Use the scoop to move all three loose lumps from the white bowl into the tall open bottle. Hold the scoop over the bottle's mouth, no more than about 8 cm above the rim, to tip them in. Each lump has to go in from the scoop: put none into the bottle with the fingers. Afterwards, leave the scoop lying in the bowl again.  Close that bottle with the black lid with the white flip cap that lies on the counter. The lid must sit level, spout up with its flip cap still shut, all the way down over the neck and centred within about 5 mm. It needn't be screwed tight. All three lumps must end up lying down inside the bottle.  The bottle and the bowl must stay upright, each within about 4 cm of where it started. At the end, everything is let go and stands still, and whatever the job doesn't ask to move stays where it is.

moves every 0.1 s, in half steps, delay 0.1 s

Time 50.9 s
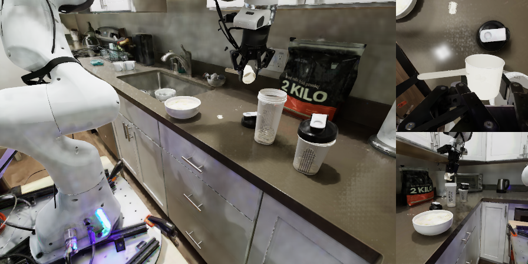C530 R544552420501597522599496515045e424480392

R547482464500472506490
R550482463500472506490e583474435
R554482458498468506490
R559482454498466506490
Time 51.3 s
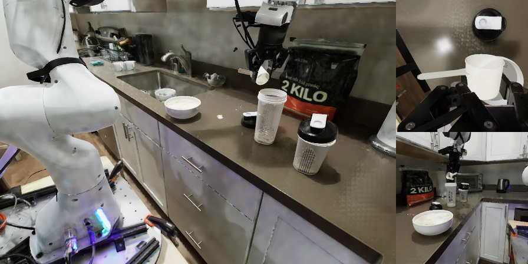C530 R552551413497598518596498526045e436478387

R548480462501472504490
R543480464499474502490
R536482471497476501490
R532484476498478499490
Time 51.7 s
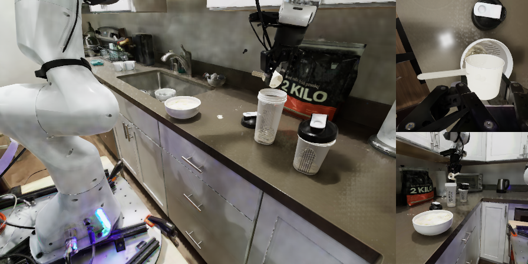C530 R561551406492598517593501537045e447478384

R530486477496480499490
R527488478494482498490
R525488479494484498490
R521488482494484498490
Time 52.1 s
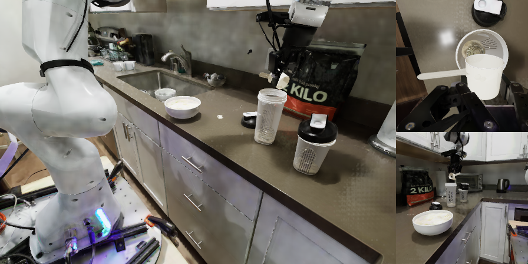C530 R564551404491598517591501542045e451479384

R521488482494486498490
R521486482494486498490
R521484484494486498490
R517482487497488497490
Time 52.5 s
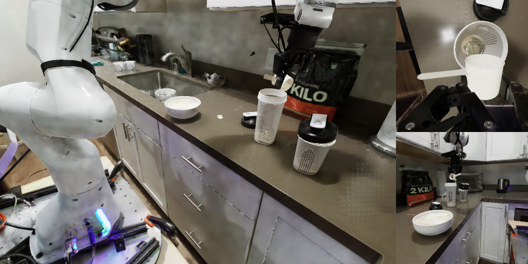C530 R566552402490598515589502546045e454481385

R512482491497490497490
R508480496499492497490
R505480498499492497490
R505480498499492497490
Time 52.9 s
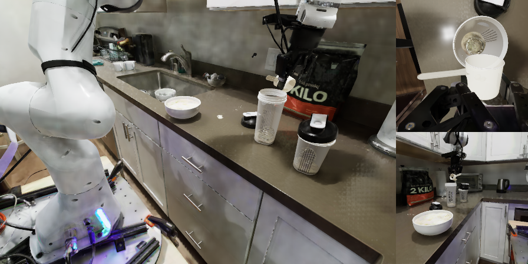C530 R567553401490599513588503547045e455482385

R505480498499494497490
R506480496499494497490
R506480496499494497490
R506478496499494497490
R505478498499494497490
R507478498499494496490
R507480498499494496490
R505480498499494497490
R504478499487494489490
R504478501473492482490
R504476506460494475490
R502478511454496468490
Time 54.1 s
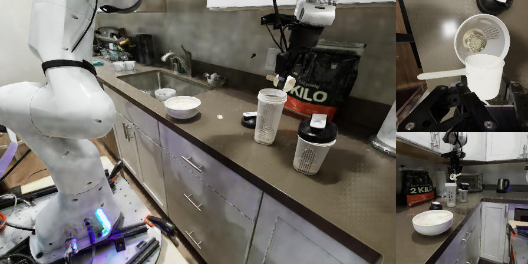C530 R567552401492599507587504549045e454482387

R502482511450498467490
R502486505450498467490
R505486498450498467490
R507486492451498465490
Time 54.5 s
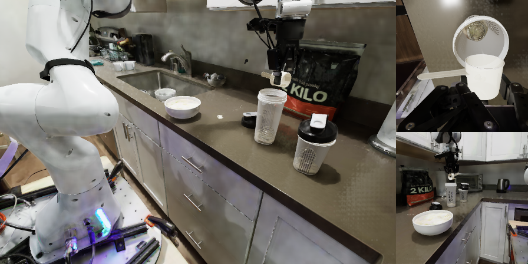C530 R566551405504599484587505549045e445485395

R508484490451498465490
R508484490451498465490
R507482492451498465490
R506480494451498465490
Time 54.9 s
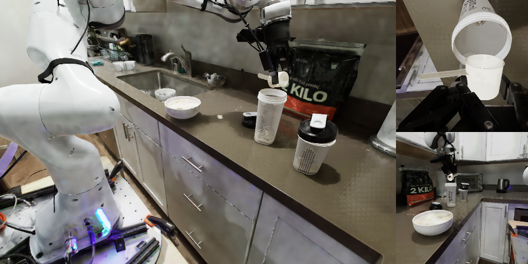C530 R566551405517591461588504548045e438491404

R505478493449498464490e439574567
R505474493449496464490e442580566
R507474492461496473490
R508472490475496480490
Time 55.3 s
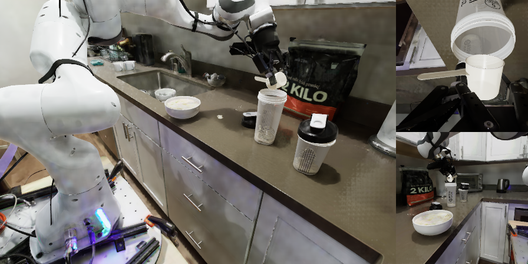C530 R565552406528575440588504547045e431501414

R510470489488496487490
R510468489495496490490
R510470491501494492490
R506474494500494494490
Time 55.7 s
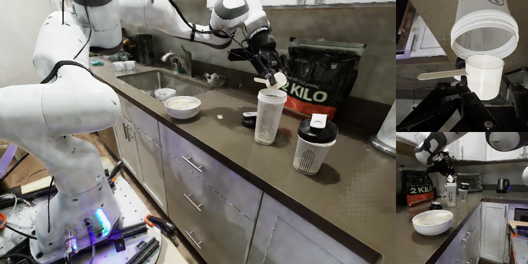C530 R565551406530570435589504546045e429506417

R506478496500494494490
R505480498499494496490
R504480499499494496490
R504480499499494496490
R504480499499494496490
R504480499499494496490
R504480499499494496490
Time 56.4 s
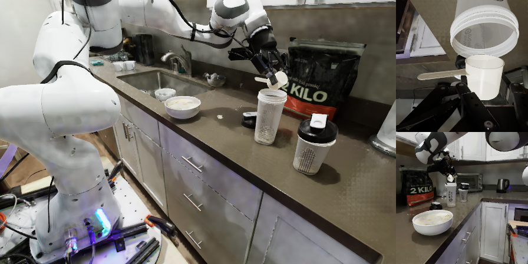C530 R566551405531570435589503546045e429506417

R502484501501494496490
R497490501
R496496501
hold
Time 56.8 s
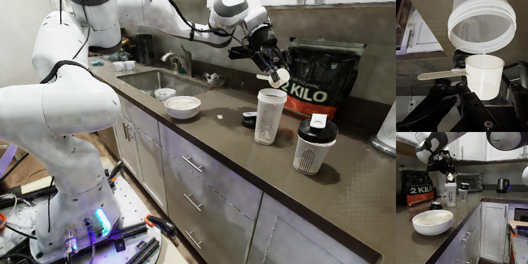C530 R567548405534568435588502548045e428506417

hold
hold
hold
hold
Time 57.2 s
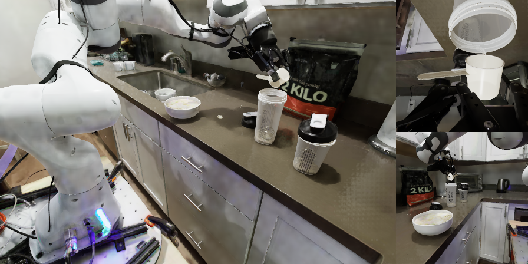C530 R566548405534569436588502548045e428505417

hold
hold
R499492504508490507490
R498482506516480514490
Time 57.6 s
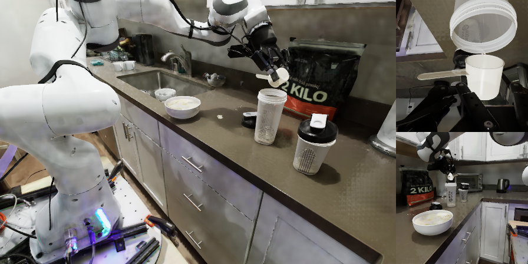C530 R566548405534570437587501549045e427502415

R472490519520478520490
R445502533522478521490
R425516547521478518490
R414526554519478518490
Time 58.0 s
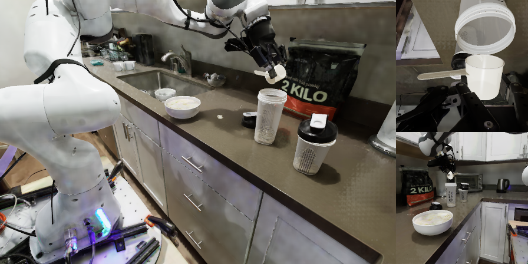C530 R563546407534576445583503556045e424497411

R412530555517480517490
R415528552516480514490
R420526550516482514490
R421524548516482514490
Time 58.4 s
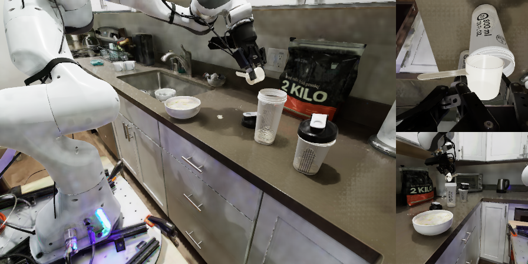C530 R547551417532584455576505564045e414491404

R423524547516482514490
R423522549519480513490
R423522549519480513490
R423522549519482513490
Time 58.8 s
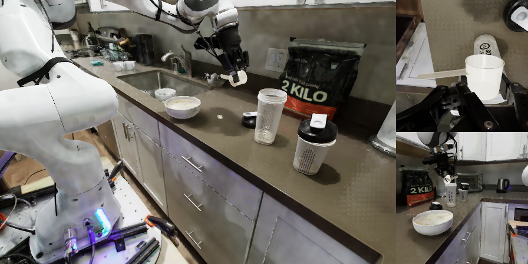C530 R535555425530588464570505571045e406488399

R423522549517482512490
R425520549517482512490
R425520549517482512490
R426520552519482511490
